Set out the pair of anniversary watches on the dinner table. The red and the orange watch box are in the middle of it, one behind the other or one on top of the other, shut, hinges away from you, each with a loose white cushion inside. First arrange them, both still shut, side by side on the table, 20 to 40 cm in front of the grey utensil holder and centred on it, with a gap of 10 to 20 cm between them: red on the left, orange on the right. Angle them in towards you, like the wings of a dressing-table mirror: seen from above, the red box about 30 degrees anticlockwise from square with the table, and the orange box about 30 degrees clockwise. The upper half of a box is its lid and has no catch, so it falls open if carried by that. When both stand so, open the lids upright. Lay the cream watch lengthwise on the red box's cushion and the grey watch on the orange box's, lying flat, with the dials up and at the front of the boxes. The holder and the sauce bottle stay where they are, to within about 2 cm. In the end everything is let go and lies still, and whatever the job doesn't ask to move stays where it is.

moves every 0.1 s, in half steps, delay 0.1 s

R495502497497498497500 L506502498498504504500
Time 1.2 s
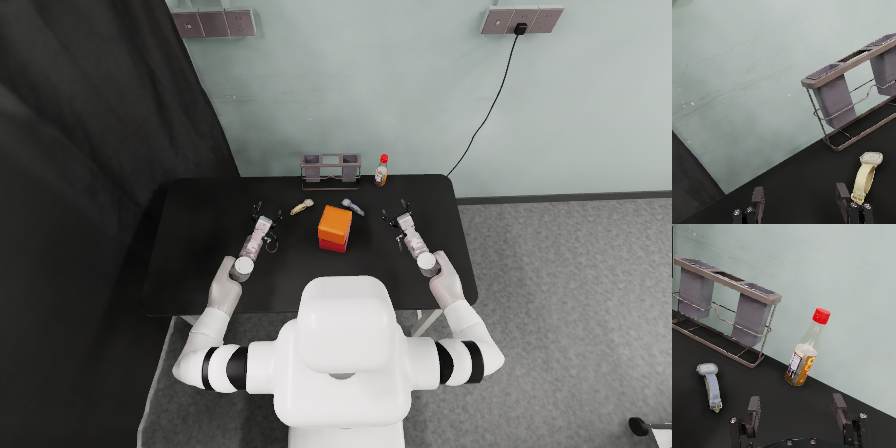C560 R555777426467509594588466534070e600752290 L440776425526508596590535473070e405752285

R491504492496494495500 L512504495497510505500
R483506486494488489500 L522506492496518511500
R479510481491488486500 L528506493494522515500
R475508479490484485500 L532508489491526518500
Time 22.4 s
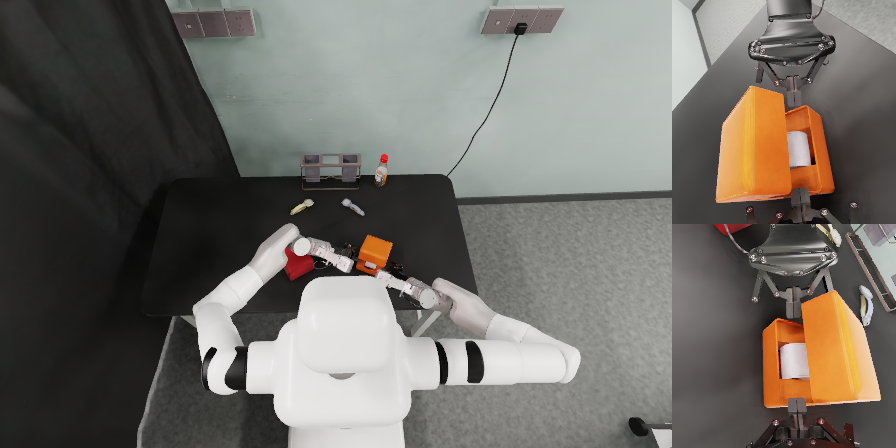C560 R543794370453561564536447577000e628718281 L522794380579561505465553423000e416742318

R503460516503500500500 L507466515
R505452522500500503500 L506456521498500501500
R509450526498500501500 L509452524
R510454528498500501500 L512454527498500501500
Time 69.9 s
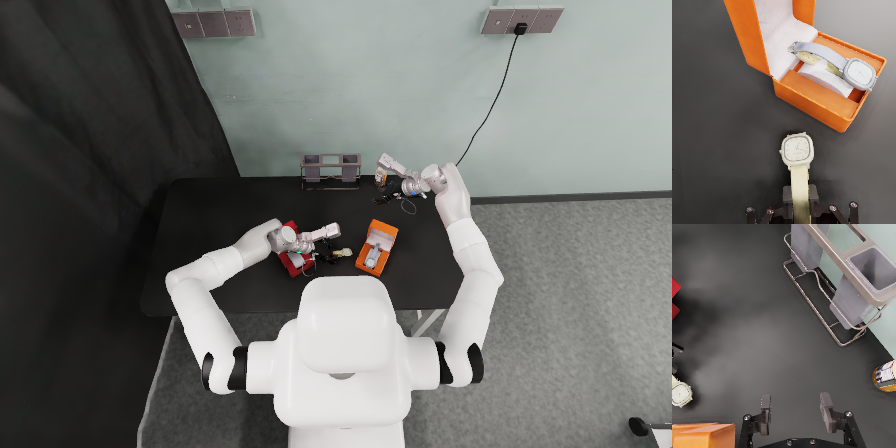C560 R539767432441574530545500589048e595718335 L501802389568572514520500402015e405719329

L499506498
L497504497
L499504496
L499504496
L499504498
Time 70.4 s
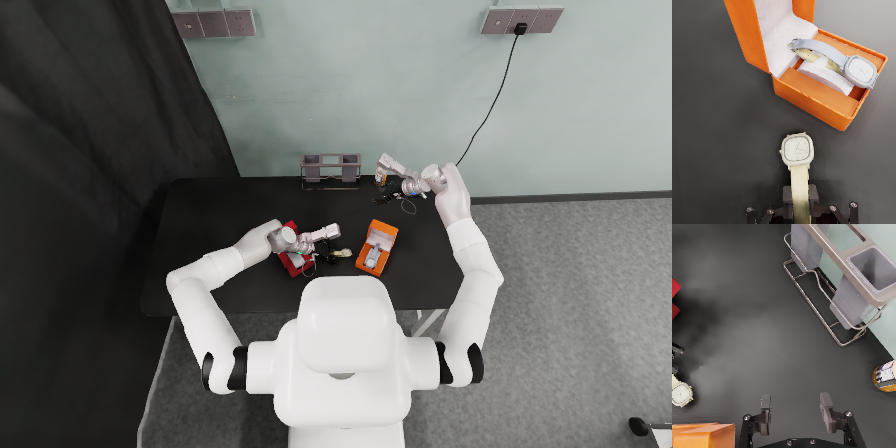C560 R539767432441574530545500589048e595718335 L501802389568572514520500402015e405719329

hold
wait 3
L500500500498500501520
L500500500500500500519
L500500500500500500517
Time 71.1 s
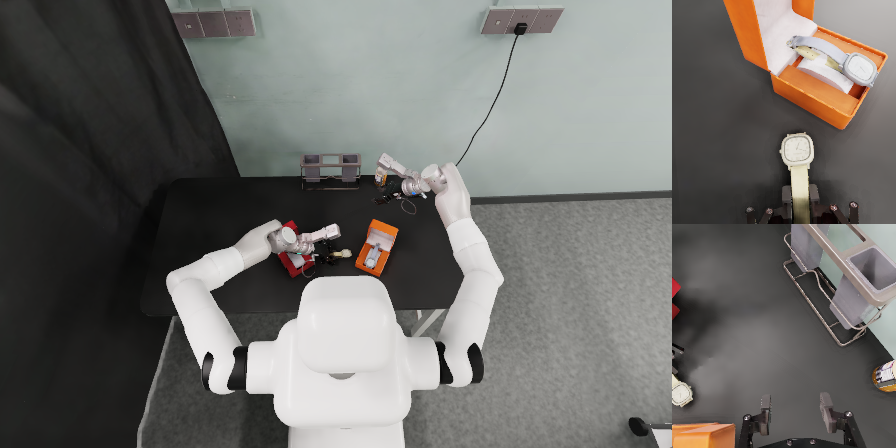C560 R539767432441574530545500589048e595718335 L501803389567573514520500402023e405719329

hold
hold
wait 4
L496470498
L490440498
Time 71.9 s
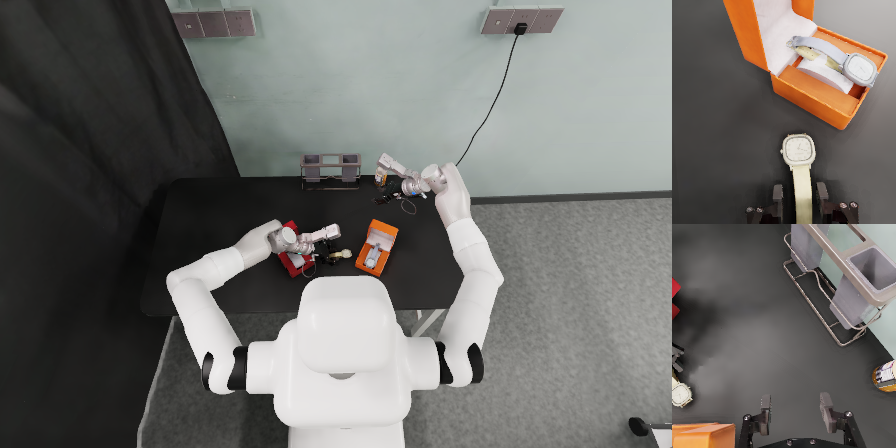C560 R539767432441574530545500589048e595718335 L500803388567573513520500402033e405719329

L494450502
R486504486499498498500 L478460495503494497500
R470506470499494496500 L458462480500488497500
R477506478 L467470488502492499500
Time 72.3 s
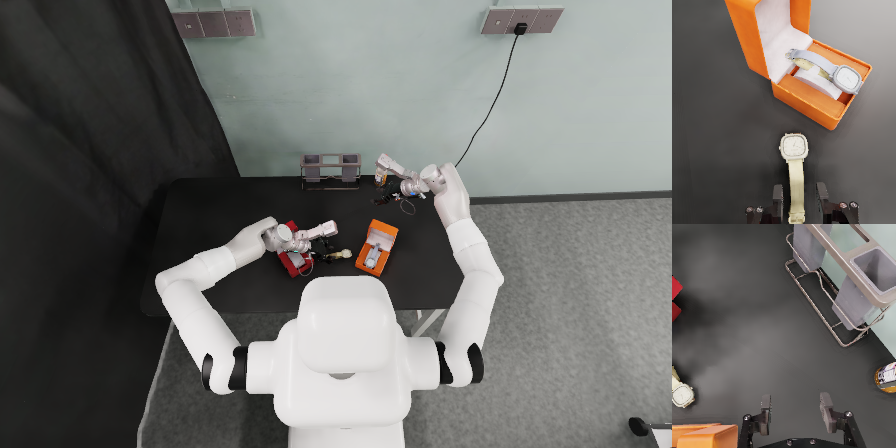C560 R537767431441575530544499590048e596718334 L497794386567573515523499403033e399715326

R478510477500496497500 L467468488503490497500
R473514470499496496500 L458460483503486497500
R464514462496492495500 L445458480503486497500
R465516464498492494509 L446456482503486497516
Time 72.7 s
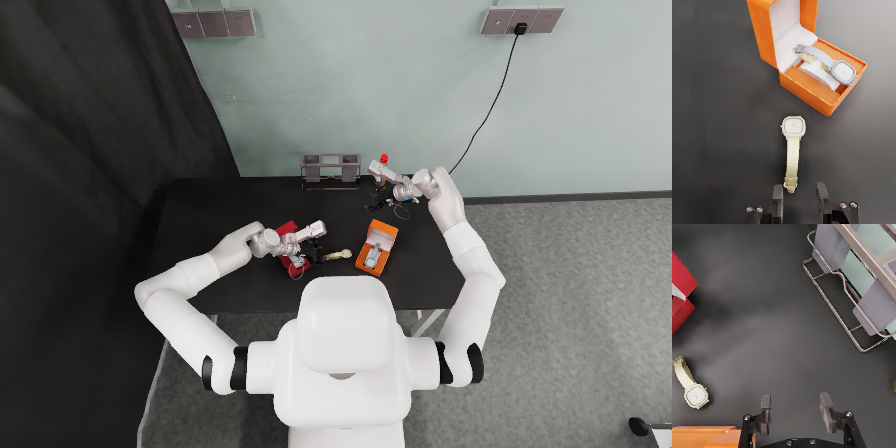C560 R531768425442577527541499591048e597720333 L488788383566572521531500405033e390711317

R464518462498494494509 L442456483502484496516
R464520462498494494507 L443456484502484496511
R467522463498492494500 L441460488503484497500
R466524461498492494500 L438460491503484497500
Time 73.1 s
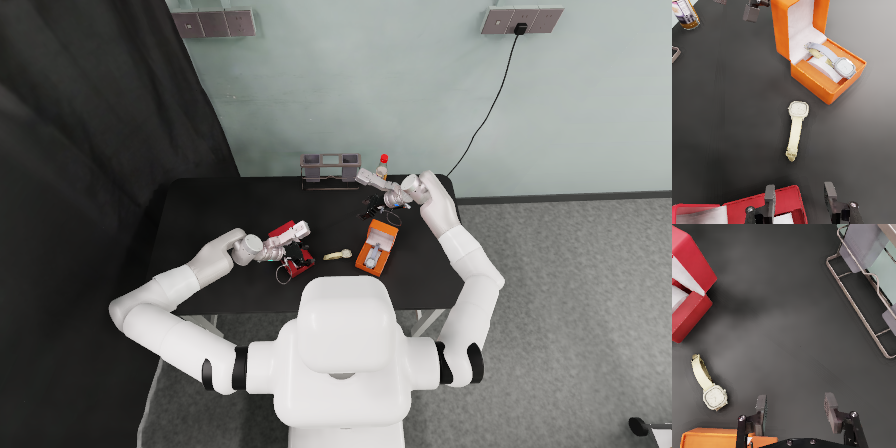C560 R524771419444579524537498593057e597722332 L477780379565570529541500409048e381707306

R466524461499492496500 L438462491503484497500
R466526461499492496500 L437466495503482497500
R467528460496492495500 L433466498503482497500
R466528458496492495500 L436468501503484497500
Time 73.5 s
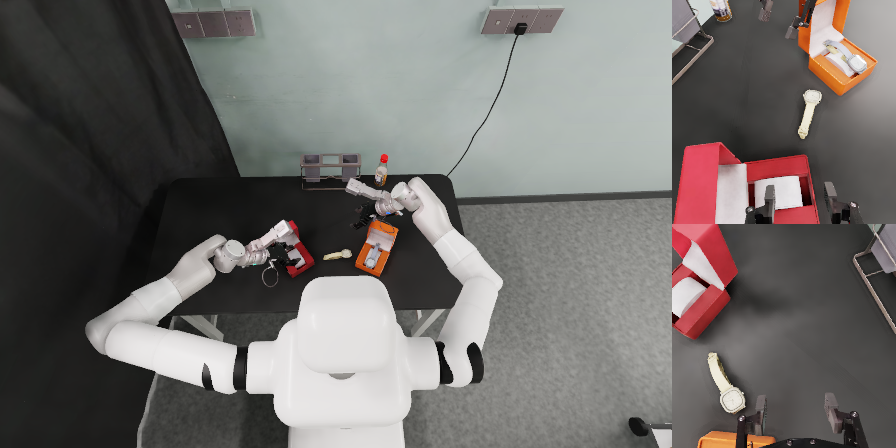C560 R518775411445581520532498595057e596724331 L464774377562569537551500414048e375702293

R471530459498492494500 L434470505503484497500
R472534456498492494500 L431472507505482496500
R473532458498494494500 L432474509505482496500
R475534456498492494500 L432478512503482497500
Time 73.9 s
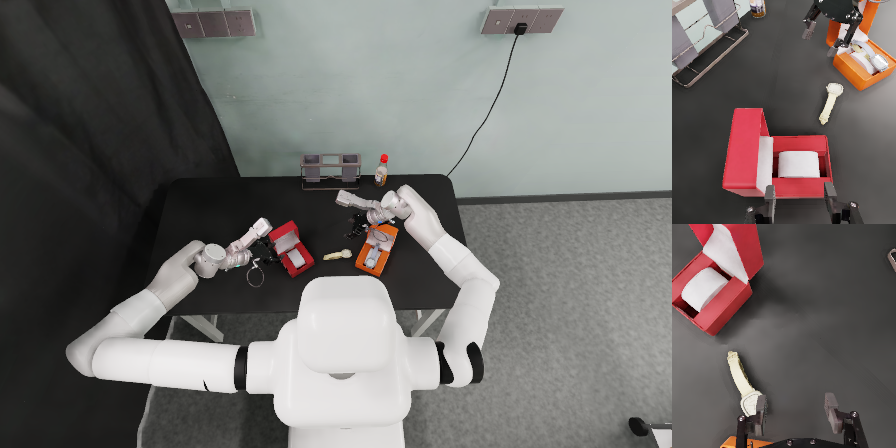C560 R512781404448584516527498596057e595726331 L450769377559567545561500421048e373698283

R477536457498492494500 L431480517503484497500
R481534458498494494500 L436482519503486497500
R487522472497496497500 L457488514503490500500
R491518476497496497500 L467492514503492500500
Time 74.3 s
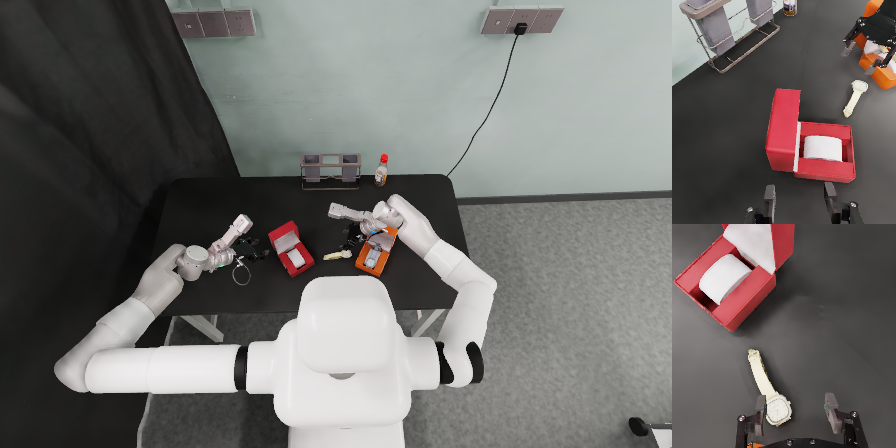C560 R508787396450586513523499597057e595729330 L438766379555566552569500428048e372696276

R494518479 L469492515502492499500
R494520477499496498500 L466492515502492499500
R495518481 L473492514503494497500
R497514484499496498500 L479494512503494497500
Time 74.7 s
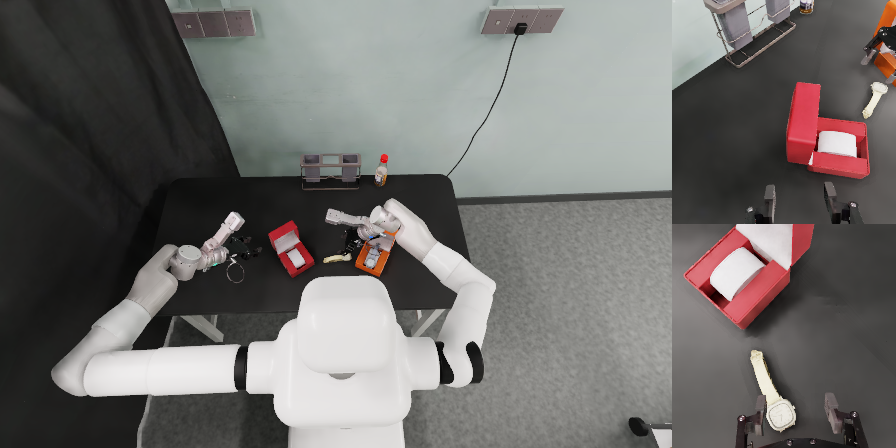C560 R507790392451586511521499598057e594730329 L432765381552565555573499431048e372695274

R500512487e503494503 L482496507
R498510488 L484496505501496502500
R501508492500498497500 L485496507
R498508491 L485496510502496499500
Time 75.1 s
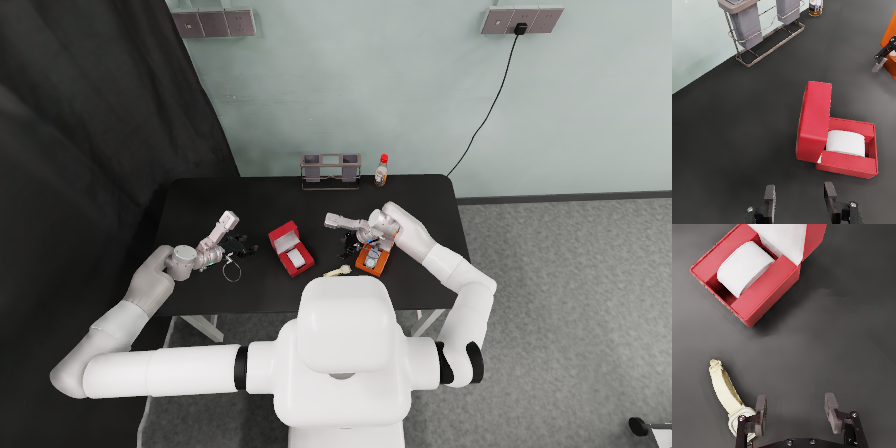C560 R506792390451587510519500598057e595730329 L429765382551565557575500433048e372695273

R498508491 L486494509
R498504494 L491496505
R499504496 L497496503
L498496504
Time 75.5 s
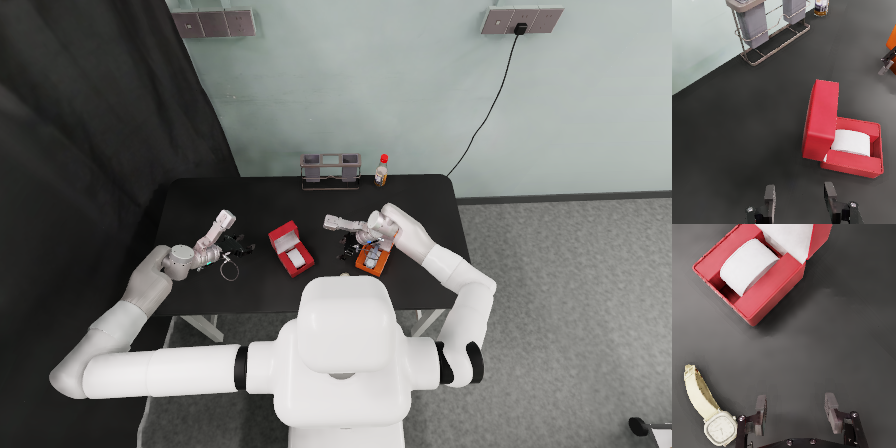C560 R506793389452587510519499598057e595730329 L427765383550565557576499435048e372695273

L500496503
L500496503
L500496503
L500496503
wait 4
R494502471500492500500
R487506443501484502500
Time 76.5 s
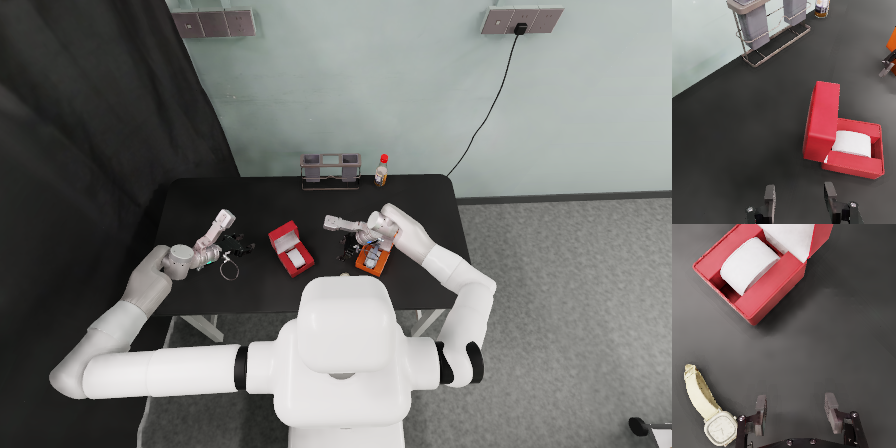C560 R505793388452587509518499598057e595730328 L427764384550564558576499435048e372695273

R486508429500480503500
R487510428498480504500
R486508429498480504500
R487512433500482503500
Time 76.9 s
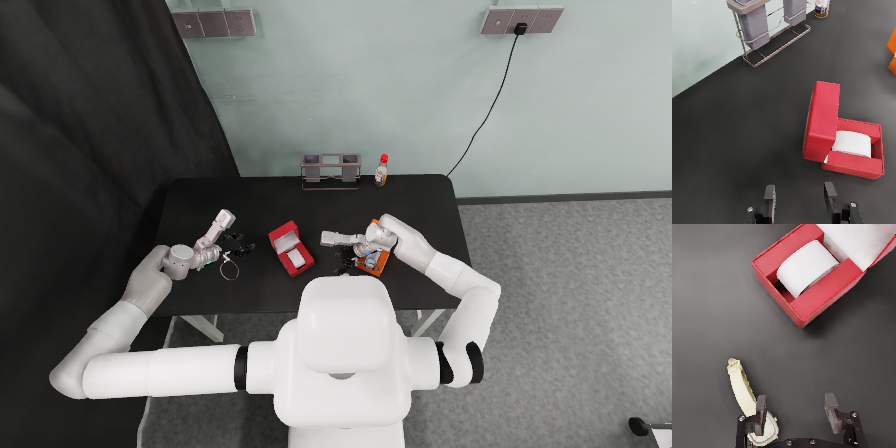C560 R502794375449586503504499600057e598731325 L427764384550564558576499435048e372695273

R489512442500484503500
R492512452500488503500
R496508473498494501500
R499516486500496500500
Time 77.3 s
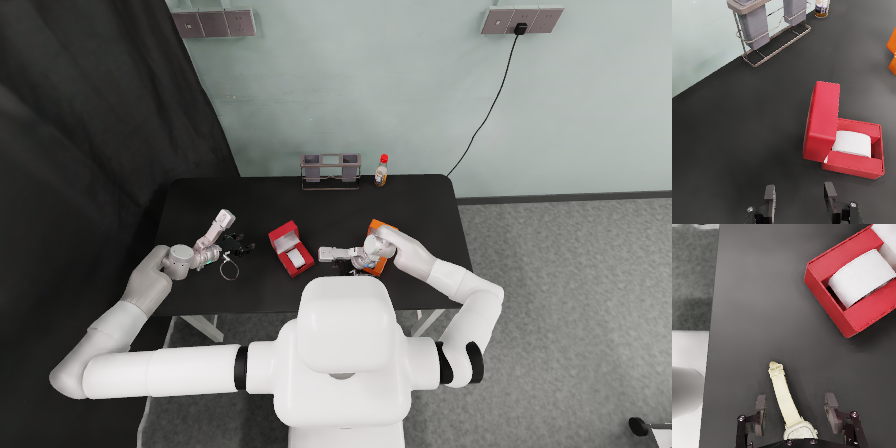C560 R500796364447585497494500600057e600732323 L427764384550564558576499435048e372695273

R499522493
R498524494
R497514497
R500510500
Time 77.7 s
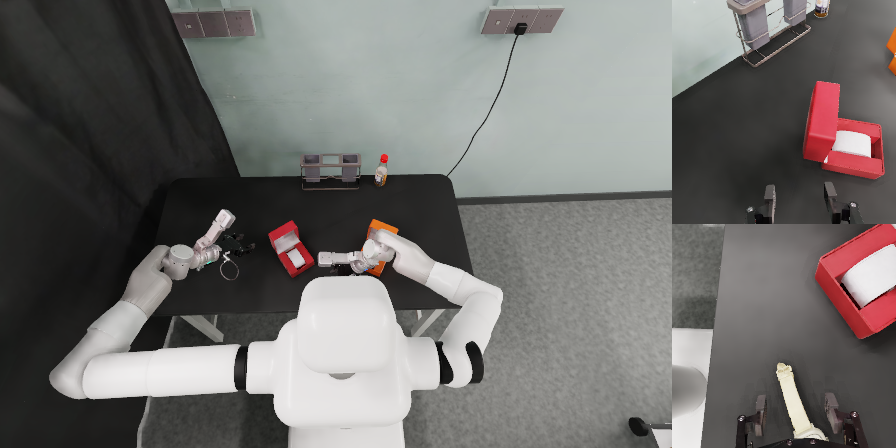C560 R499800362447585497493499600057e600733322 L427764384550564558576499435048e372695273

R501514502
R500516500
R498516501
R498516501
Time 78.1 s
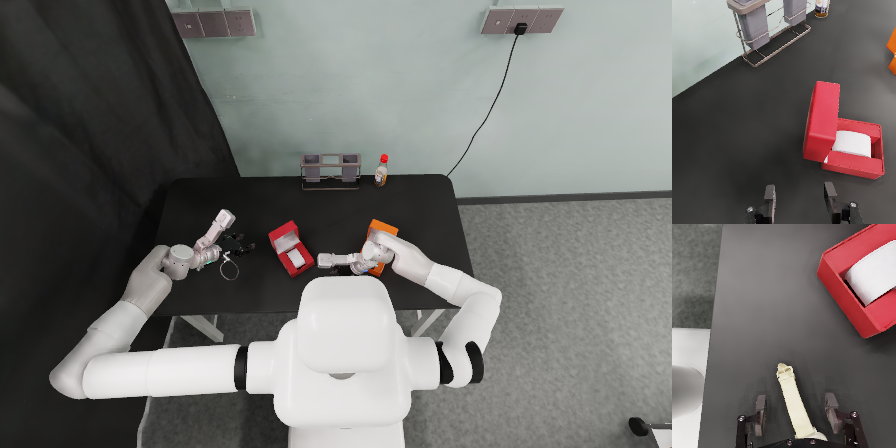C560 R499802362447585497493499600057e599734322 L427764384550564558576499435048e372695273

R501512502
R501506502500500500460
R501500502500500500460
R501500502500500500460
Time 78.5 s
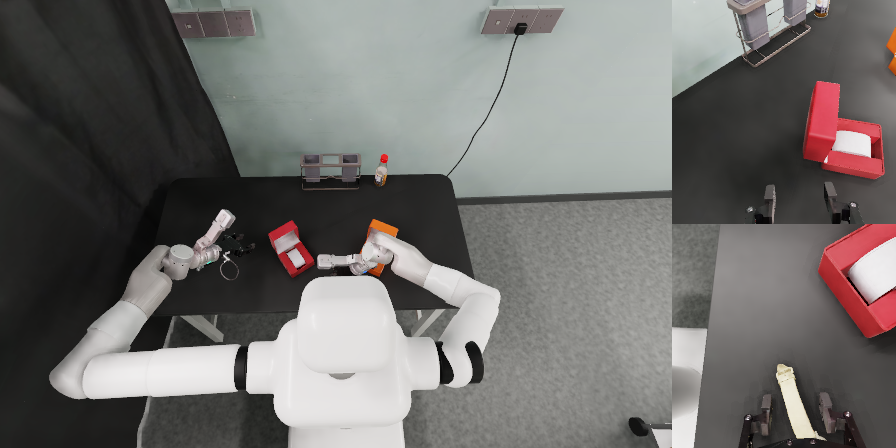C560 R499804362447585497493499600037e599735322 L427764384550564558576499435048e372695273

R501500502500500500472
R501500502500500500484
R501500502500500500485
R501500502500500500485
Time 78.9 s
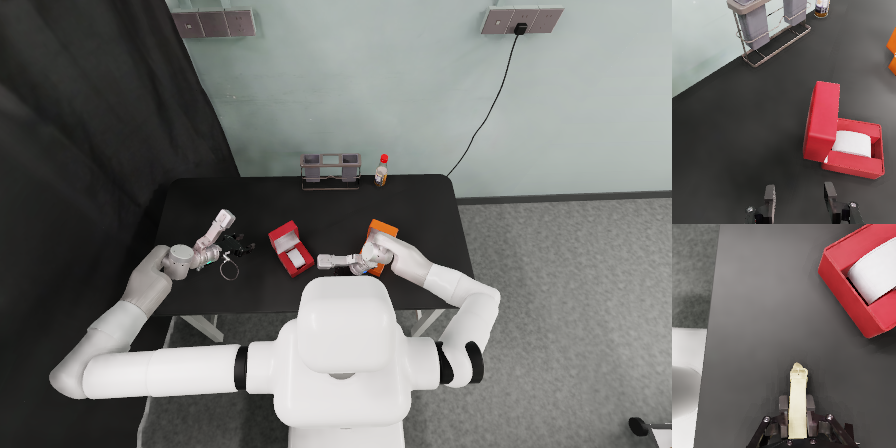C560 R499804362447585497493499600016e599735322 L427764384550564558576499435048e372695273

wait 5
R494492502500506500490
R488482505500512500490
R474466509501520502490
R465456511500526503490
R458452511500532503490
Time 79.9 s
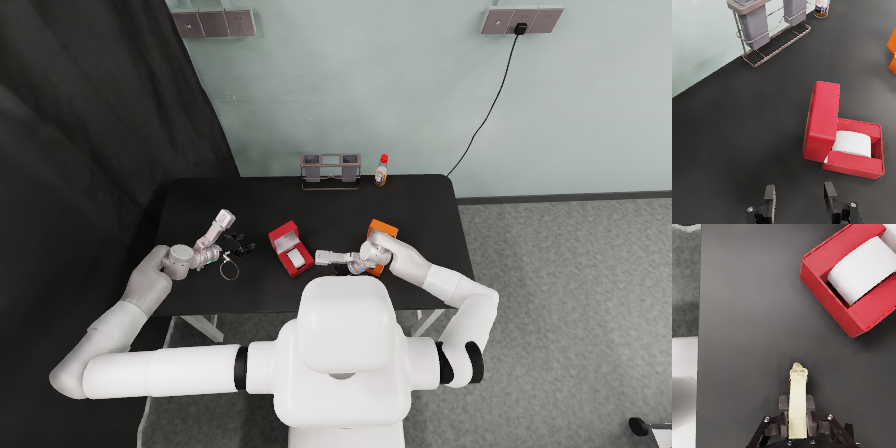C560 R497800364448585503505499600016e597737321 L427764384550564558576499435048e372695273

R456452515501534502490
R449454516501534504490
R448458519501536504490
R448468519498536504490
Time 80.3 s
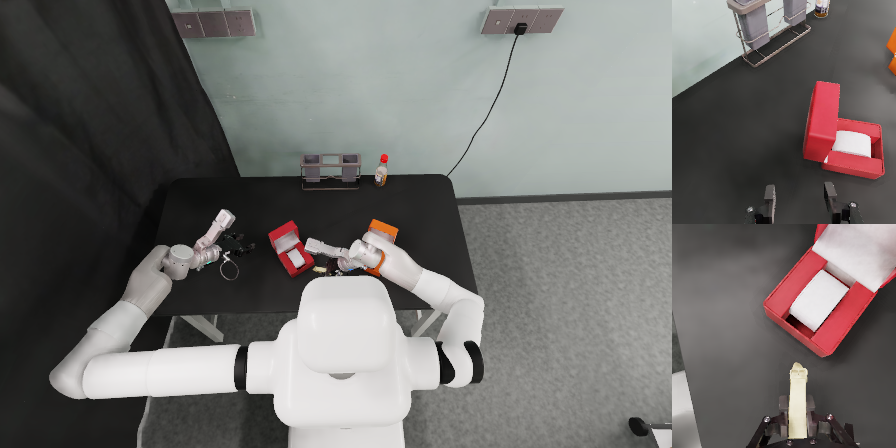C560 R489792369451585517531499595016e590743320 L427764384550564558576499435048e372695273

R449472523501534502490
R453480534503538497490
R447484533502540499490e424516518
R446492532500540500490e414526503
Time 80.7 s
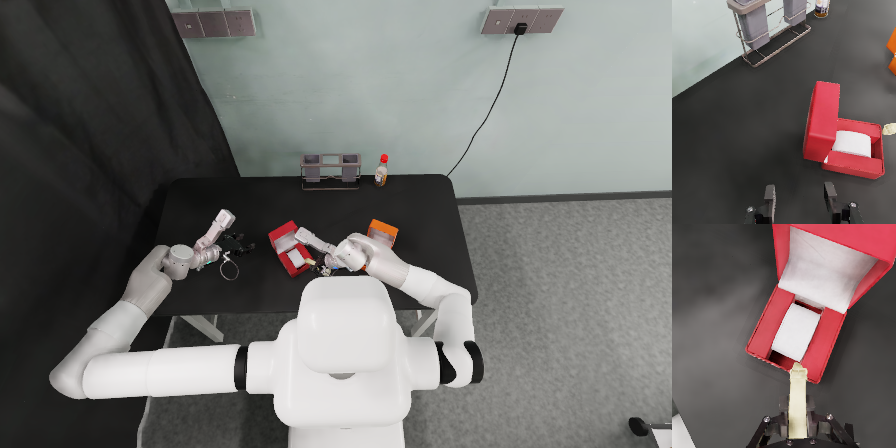C560 R480788374456585529553499585016e581744324 L427764384550564558576499435048e372695273

R449496526498534501490
R460500517498524501490
R471502516498518501490e465496511
R476502512498514501490e484482521
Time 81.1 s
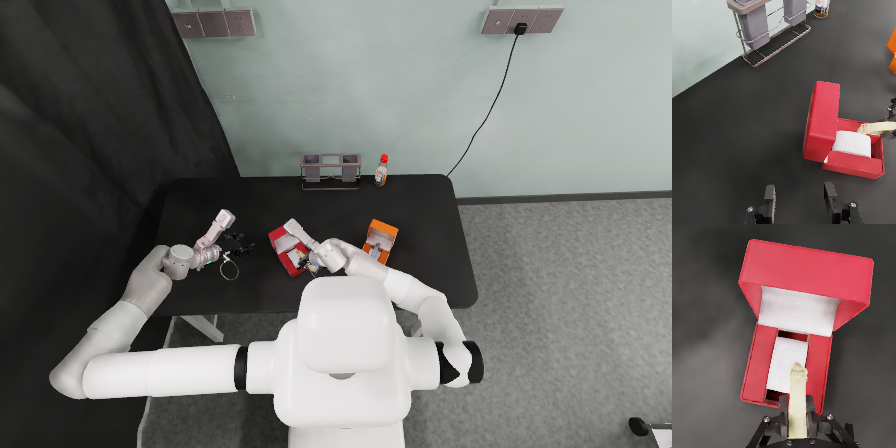C560 R472787379463585537570499571016e567748324 L427764384550564558576499435048e372695273

R487500516502510499490
R485500510503508500490
R486502509500510500490
R485502504500508500490e493474526
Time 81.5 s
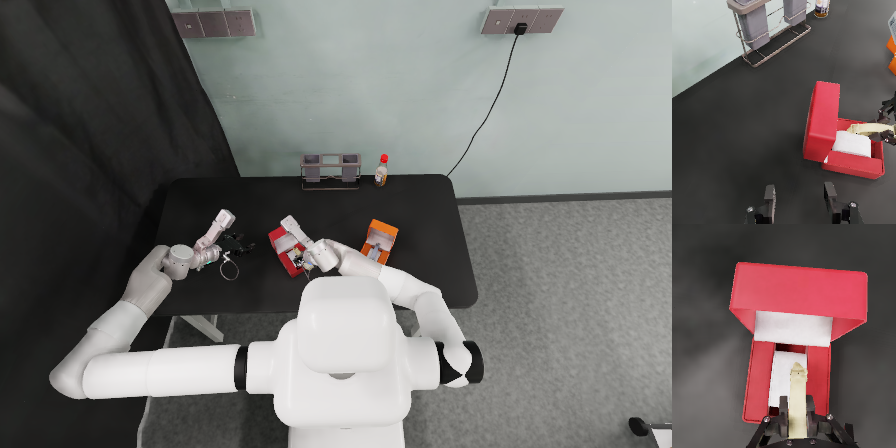C560 R469788382466585541576499565016e563745327 L427764384550564558576499435048e372695273

R485502507498508501490e498466533
R496498514503506497490
R498498507
R496498498e499492506
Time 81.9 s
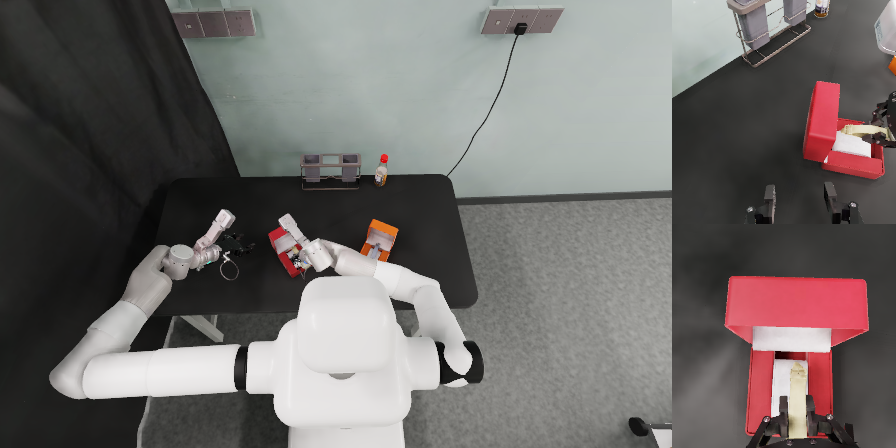C560 R467788383468585542579499561016e562742331 L427764384550564558576499435048e372695273

hold
hold
hold
hold
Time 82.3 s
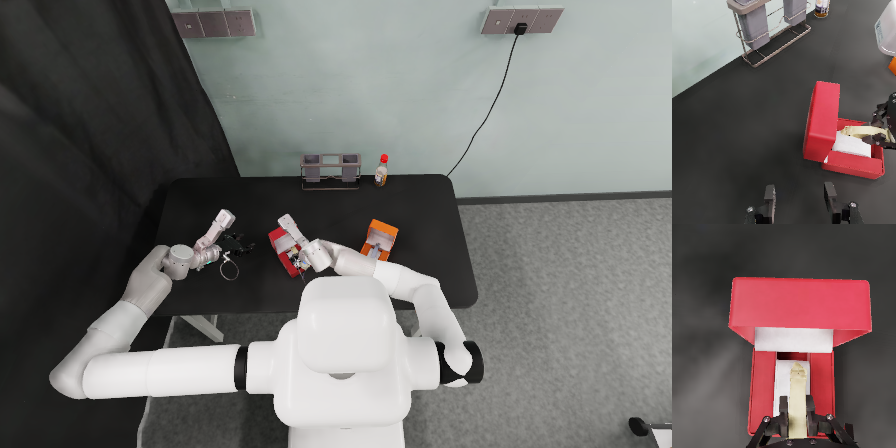C560 R466788383468585542579499561016e562741331 L427764384550564558576499435048e372695273

R491506508
R484514515
R487510513
R490510510e495478519
R489510512e495474519
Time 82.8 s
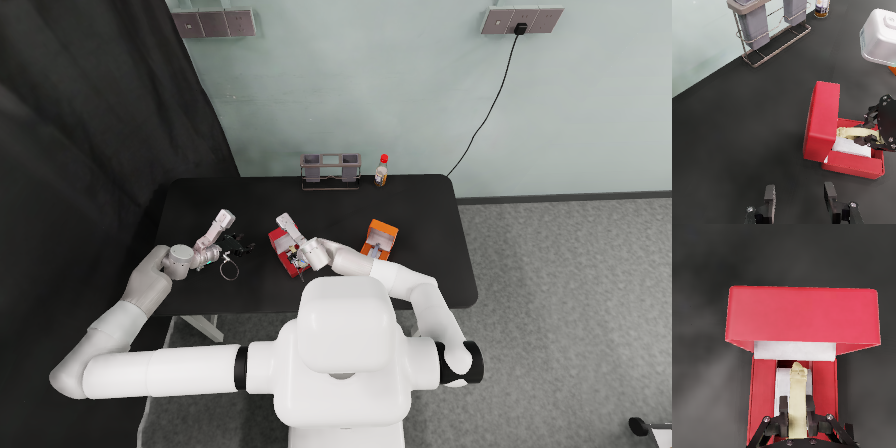C560 R464790385468585542579500561016e560740332 L427764384550564558576499435048e372695273

R493510516
R492508512
R494506505
R495508504
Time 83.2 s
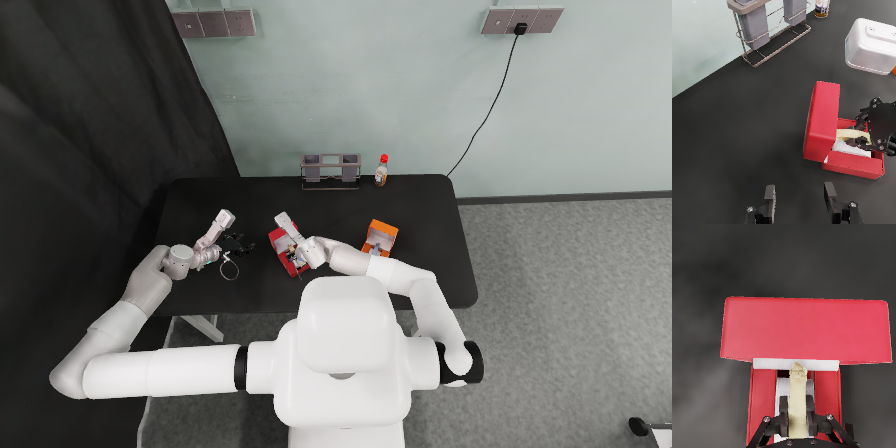C560 R463792387468585542579499561016e559737334 L427764384550564558576499435048e372695273

R495512504
R495512504e496488508
R497508503e499488508
hold
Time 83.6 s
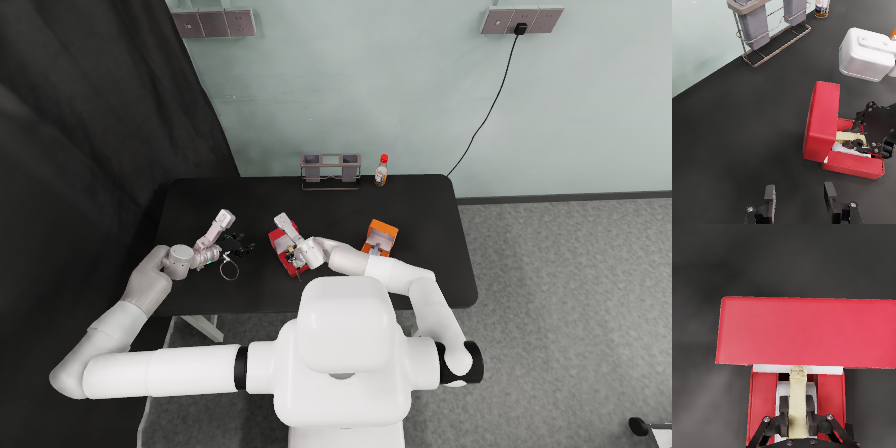C560 R462794388468585542579500561016e558737335 L427764384550564558576499435048e372695273

hold
hold
hold
R500500500500502500519
R500500500500502500519
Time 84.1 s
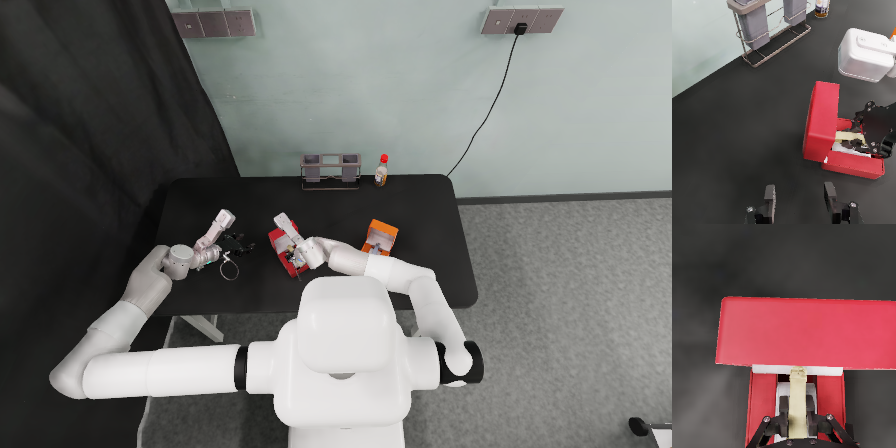C560 R462795388468585542579499561016e558736335 L426764384550564558576499435048e372695273

R500500500500500500516
hold
hold
hold
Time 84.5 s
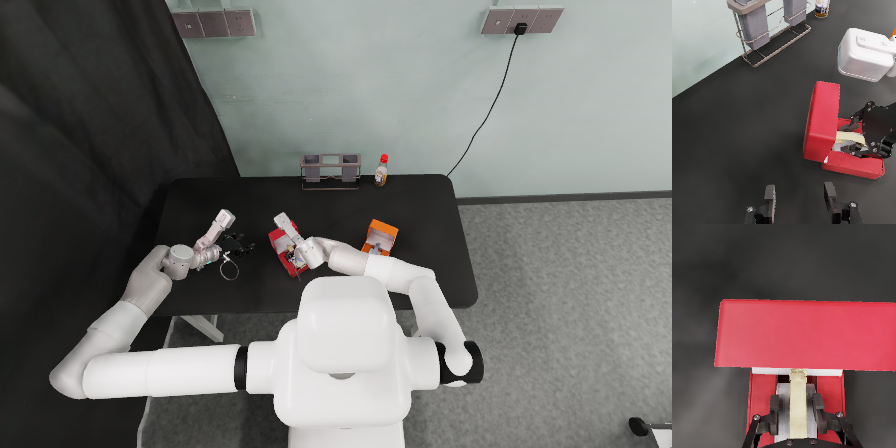C560 R462795388468585542579499561033e558736335 L426764384550564558576499435048e372695273

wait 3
R503478495
R505456491
R512434480501500502516
R522424469501500502516
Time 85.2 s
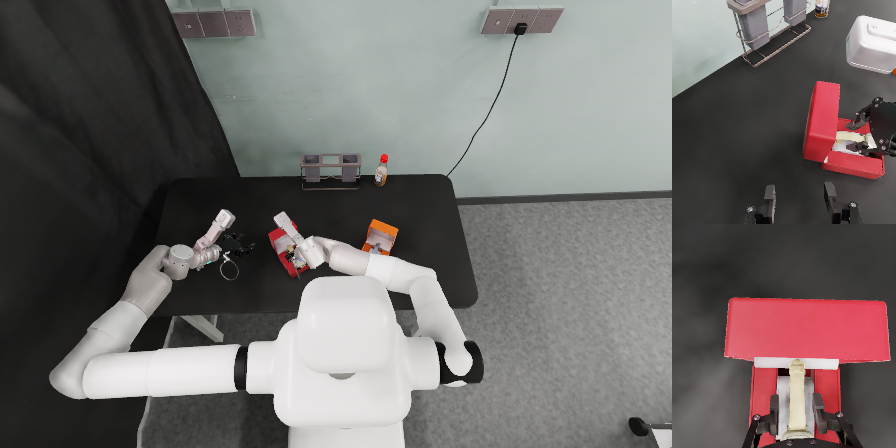C560 R463790386469585542579499561035e559736336 L426764384550564558576500435048e372695273

R527424457500500503511
R528430452e545468517
R514460470e531468519
R506482498
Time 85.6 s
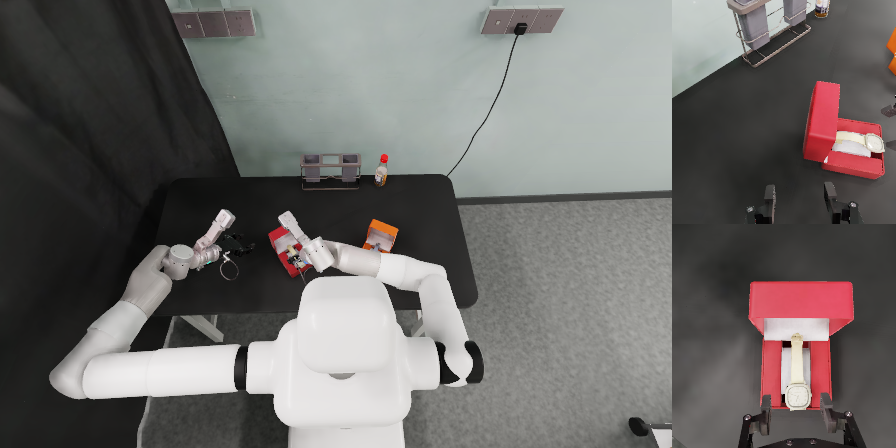C560 R468776378468585541580500560048e566734337 L426764384550564558576500435048e372695273

hold
hold
hold
hold
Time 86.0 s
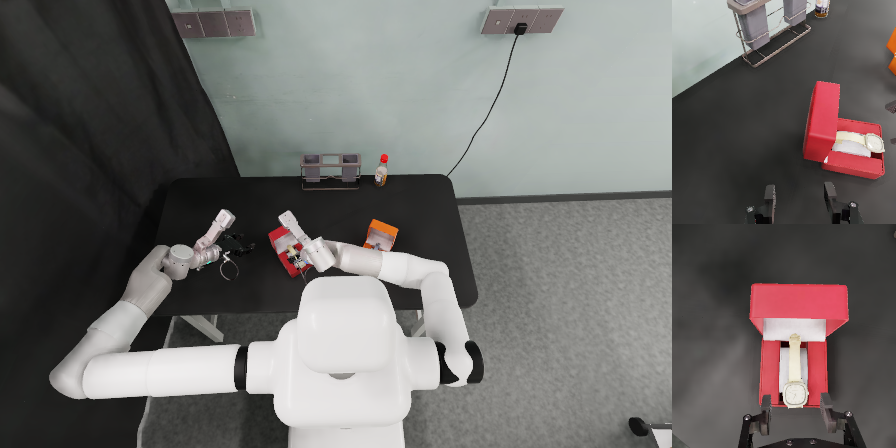C560 R469775378469585542580499561048e567732338 L426764384550564558576500435048e372695273

hold
hold
hold
hold
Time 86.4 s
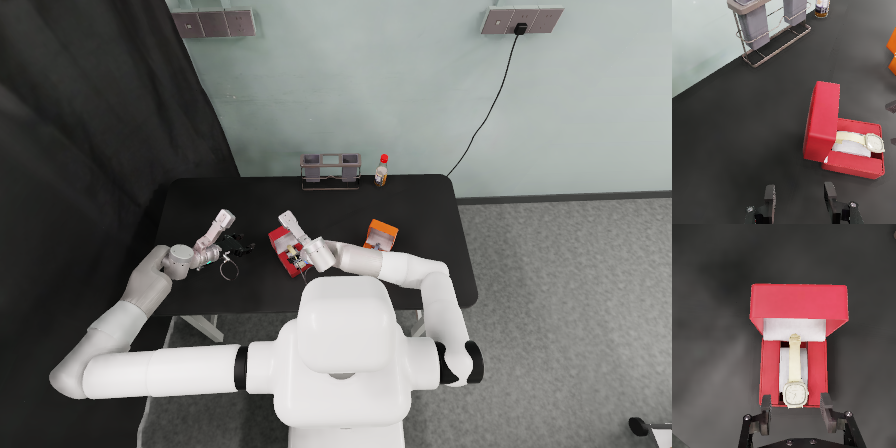C560 R469775378469585542580499561048e567732338 L426764384550564558576500435048e372695273

hold
hold
hold
hold
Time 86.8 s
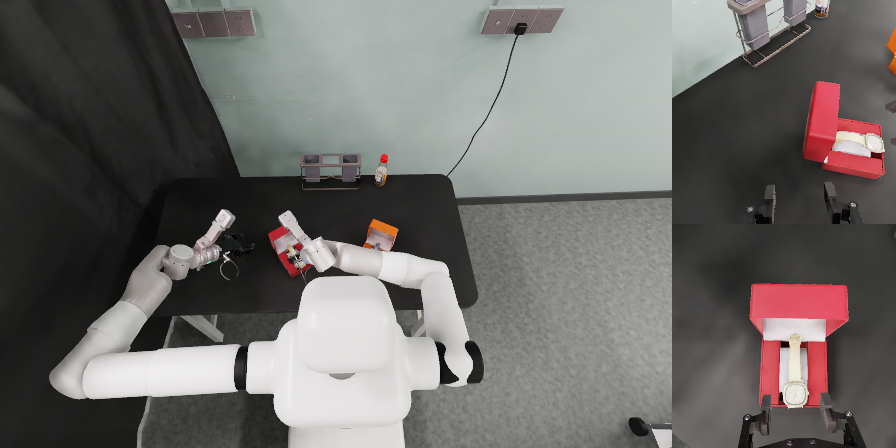C560 R469775378469585542580499561048e567732338 L426764384550564558576500435048e372695273

hold
hold
hold
hold
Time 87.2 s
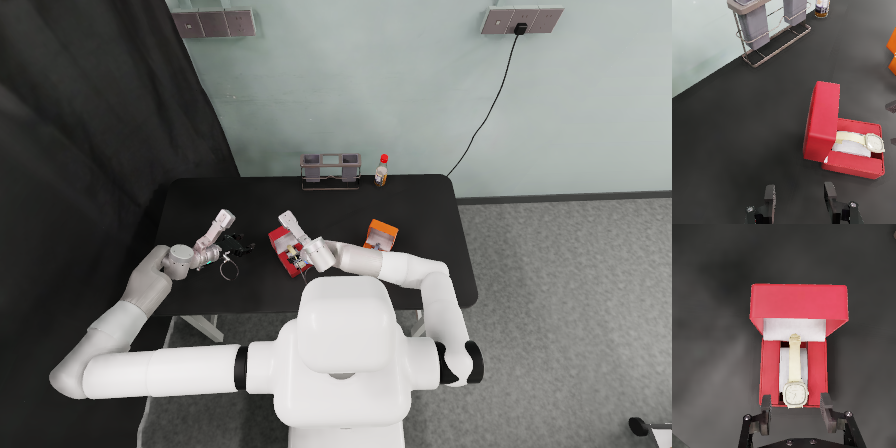C560 R469775378469585542580499561048e567732338 L426764384550564558576500435048e372695273

done
